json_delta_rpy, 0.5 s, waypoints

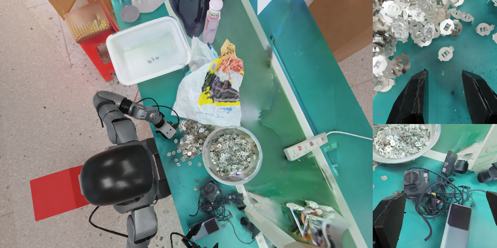R 166 -277 213, 74 32 -59, 40 -92 -1, 80. L 130 120 34, 30 -55 -78, -86 -50 2, 31. Camera 173 9 875, 5 17 -98, 96 -29 0

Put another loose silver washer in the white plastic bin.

{"right": {"position": {"x": 0.0, "y": 0.0, "z": 0.1}}, "left": {"position": {"x": 8.2, "y": -23.3, "z": -22.3}, "rotation": {"roll": -0.8, "pitch": -0.4, "yaw": 0.6}, "grip": 0.38}}
